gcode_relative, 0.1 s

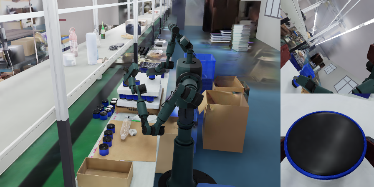R 297 -467 231, 36 -76 -54, -90 -43 0, 76. L 427 -58 423, 23 -88 41, -53 24 81, 84. Camera 86 1829 897, 13 -93 -34, -99 -14 0

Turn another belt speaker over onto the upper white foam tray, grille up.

T1 G91 G1 X-0.1 Y0.0 Z6.3 A0.0 B0.0 C0.0 S76.2
T2 G91 G1 X0.0 Y0.0 Z0.0 A0.0 B0.0 C0.0 S83.2
